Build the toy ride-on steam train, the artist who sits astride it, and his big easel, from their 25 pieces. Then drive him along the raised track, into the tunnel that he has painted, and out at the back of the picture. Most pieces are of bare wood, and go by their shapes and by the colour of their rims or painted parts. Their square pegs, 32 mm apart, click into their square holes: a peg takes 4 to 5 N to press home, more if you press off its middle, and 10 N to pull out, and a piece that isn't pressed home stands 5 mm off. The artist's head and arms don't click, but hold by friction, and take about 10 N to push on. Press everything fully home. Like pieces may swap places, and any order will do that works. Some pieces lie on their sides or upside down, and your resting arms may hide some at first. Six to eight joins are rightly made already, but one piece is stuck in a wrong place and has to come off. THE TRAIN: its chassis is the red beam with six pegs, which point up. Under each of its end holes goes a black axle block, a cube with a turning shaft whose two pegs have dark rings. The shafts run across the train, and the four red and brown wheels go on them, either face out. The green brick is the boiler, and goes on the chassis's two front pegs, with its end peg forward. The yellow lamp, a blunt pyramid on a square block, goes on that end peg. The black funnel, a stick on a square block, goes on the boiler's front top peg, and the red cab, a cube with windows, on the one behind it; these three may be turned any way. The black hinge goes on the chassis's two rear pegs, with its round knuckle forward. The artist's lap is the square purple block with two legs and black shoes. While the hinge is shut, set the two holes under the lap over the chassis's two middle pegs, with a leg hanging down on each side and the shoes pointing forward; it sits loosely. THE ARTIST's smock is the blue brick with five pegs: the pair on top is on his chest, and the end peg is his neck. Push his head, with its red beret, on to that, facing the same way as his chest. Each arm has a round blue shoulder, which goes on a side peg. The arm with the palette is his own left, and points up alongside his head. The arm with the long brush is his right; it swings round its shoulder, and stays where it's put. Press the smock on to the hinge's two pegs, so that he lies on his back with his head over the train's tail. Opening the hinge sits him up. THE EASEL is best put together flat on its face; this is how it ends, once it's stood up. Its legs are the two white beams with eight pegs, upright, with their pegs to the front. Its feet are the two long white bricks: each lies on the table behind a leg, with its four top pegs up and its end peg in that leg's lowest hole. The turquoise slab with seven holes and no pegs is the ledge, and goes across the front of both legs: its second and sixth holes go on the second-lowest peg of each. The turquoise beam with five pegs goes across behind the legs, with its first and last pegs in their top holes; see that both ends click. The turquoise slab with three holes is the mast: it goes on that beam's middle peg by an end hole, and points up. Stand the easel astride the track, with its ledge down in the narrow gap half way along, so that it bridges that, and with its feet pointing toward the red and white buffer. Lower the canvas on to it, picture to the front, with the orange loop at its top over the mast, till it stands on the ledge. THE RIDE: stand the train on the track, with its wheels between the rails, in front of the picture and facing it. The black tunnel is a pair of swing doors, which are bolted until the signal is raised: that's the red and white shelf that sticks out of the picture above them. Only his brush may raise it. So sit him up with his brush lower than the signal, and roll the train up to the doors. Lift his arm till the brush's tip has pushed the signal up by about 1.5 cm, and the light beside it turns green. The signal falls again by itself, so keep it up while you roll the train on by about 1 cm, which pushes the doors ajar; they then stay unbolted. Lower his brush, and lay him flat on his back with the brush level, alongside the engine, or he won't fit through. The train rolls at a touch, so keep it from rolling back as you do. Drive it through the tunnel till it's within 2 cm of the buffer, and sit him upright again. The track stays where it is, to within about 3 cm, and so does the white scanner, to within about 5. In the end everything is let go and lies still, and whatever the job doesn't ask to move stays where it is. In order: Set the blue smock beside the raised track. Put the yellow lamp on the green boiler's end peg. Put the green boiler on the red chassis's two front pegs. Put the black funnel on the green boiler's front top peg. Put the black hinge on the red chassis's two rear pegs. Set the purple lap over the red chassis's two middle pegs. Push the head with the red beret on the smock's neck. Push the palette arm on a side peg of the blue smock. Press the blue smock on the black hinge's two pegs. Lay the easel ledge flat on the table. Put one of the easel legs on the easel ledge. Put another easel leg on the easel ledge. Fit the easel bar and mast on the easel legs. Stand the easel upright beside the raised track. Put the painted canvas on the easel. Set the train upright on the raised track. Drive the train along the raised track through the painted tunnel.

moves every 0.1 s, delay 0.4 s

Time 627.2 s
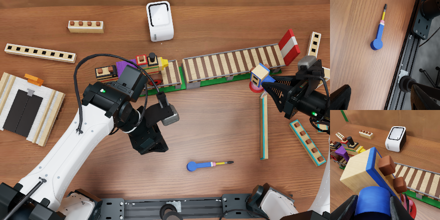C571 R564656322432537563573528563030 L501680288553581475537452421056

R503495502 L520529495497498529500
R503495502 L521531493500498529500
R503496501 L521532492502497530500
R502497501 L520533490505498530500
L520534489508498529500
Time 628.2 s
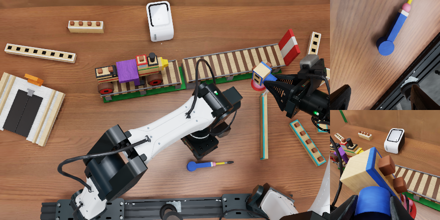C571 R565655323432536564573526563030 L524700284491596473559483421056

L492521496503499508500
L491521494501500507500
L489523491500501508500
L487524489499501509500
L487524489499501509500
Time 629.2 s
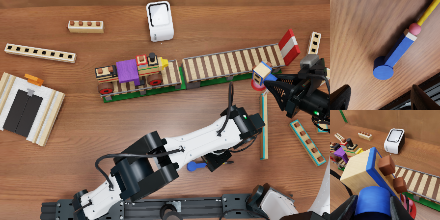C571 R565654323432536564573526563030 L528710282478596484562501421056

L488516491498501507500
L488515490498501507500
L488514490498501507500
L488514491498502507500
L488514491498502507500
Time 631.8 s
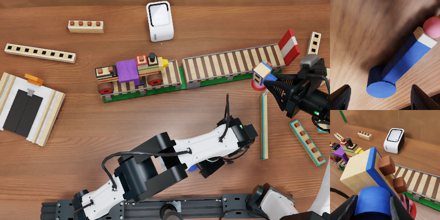C571 R565654323432537564573526563030 L524720279472594483560504420056

L497508496
L498505497
L499503498
L500502498
L500502498
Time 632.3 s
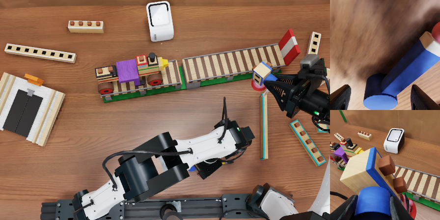C571 R565654323432537564573526563030 L523724278472594483560504420056

L500502498
L500502499
L500502499
L500502498
L500502498
L500502498
L500502498
L500502498
L500502499
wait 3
L500500499500500500460
L500499500500500500460
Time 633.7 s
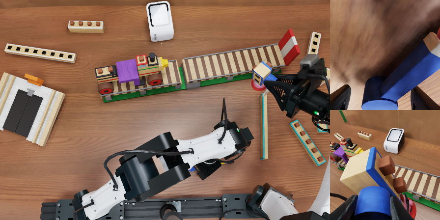C571 R565654323432537564573526563030 L523725278471594483561504421056

L500499500500500500465
L501500500500500499471
L501500500500500499471
L500500500500500500471
hold
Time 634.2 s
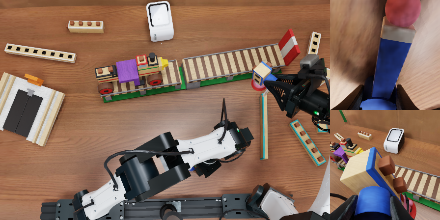C571 R565654323432537564573526563030 L523725278471594483561504421029

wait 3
L500485499
L500470499
L502471500
L503467507496501489490
L500463512491502481490
L494456512487503476490
L490457512486504473490
L490460507487506471490
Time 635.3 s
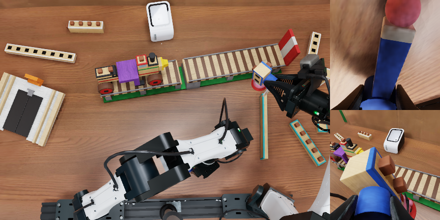C571 R565654323432537564573526563030 L521722277467592481560505420029

L491462504487508470490
L491461503489508469490
L492461503492508468490
L493461502495508466490
L494461502497508466490
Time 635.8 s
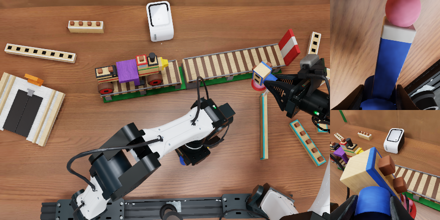C571 R565654323432537564573526563030 L515710281491594466558476422029

L494461502499508465490
L494461501501508465490
L494461500504508465490
L494461500507507465490
L494462500509507466490
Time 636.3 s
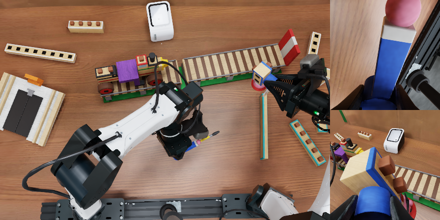C571 R565654323432537564573526563030 L509699284521588458542453422029

L494462500511506467490
R486502494502496499490 L495465500512506469490
R472505489503492499490 L496467499512505472490
R462507484504490498490 L497470499512504475490
R458511478503489500490 L497472499512504476490
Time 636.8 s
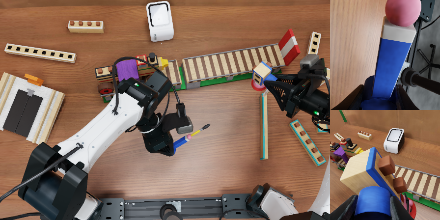C571 R565654323432537564573526563030 L503690285549578461520447418029

R459514476502489501490 L496472499513503477490
R462516476501489501490 L496472499514503477490
R463517474501489501490 L496472499515502478490
R464517472501489501490 L496472499515502478490
R466517472501489501490 L496473498515502479490
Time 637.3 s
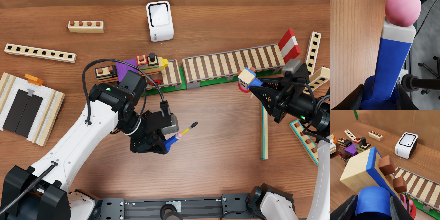C571 R552655317425533557565517575030 L500683285567568469506454412029

R468518471501489501490 L496473498516502479490
R469520469501489502490 L496473498517501480490
R471521469500489502490 L495473498517501480490
R473521467500489502490 L495474497518500481490
R475522467500489502490 L495475497518500482490
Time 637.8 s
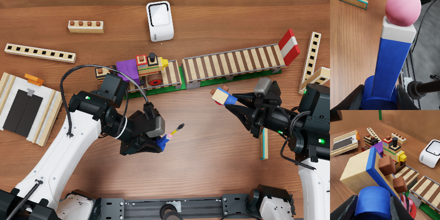C571 R537658307416529545550510586030 L497677285579557478498467406029

R478521469500490502490 L495475496517500483490
R485518478498493501490 L497478497513501486490
R489518482497495501490 L505483497510501489490
R491517484498495501490 L511486497508501491490
R492517483499495501490 L512487494504500492490
